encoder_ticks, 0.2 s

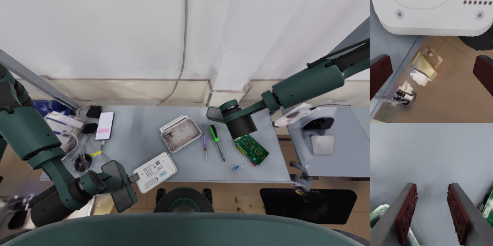R joints 19 91 134 93 67 -64 -53, 565 -203 63, 26 -27 -93, -35 -92 17, 26. L joints -26 85 33 -144 -72 70 -84, 282 223 53, -6 11 -99, -83 -55 -1, 70. Base. Head 0 66. Camera 305 -1 626, 41 0 -91, 0 -100 0
2260,3084,3570,3107,2813,1323,1445,26,1750,3014,2418,413,1226,2844,1098,70,0,0,2048,2047,2799

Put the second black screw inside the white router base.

2243,3097,3610,3039,2897,1358,1549,26,1750,3014,2418,413,1226,2844,1098,70,0,0,2048,2048,2799
